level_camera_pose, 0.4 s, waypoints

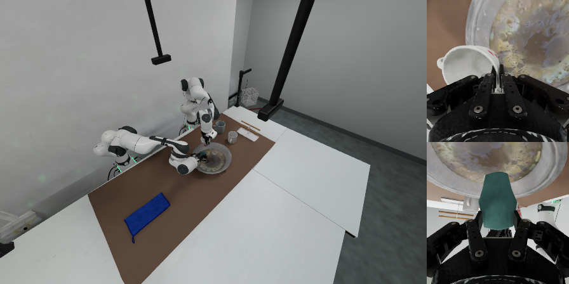R -90 940 750, 29 56 78, -95 5 31, 54. L -63 960 902, -4 98 20, 22 20 -96, 8. Camera 1127, 0 72 69, 100 0 0
R477735437529556578405505531054 L484740476496598520522520404008

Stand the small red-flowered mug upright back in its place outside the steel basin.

R483746445514587547401517498014 L458738516496598518521518404000
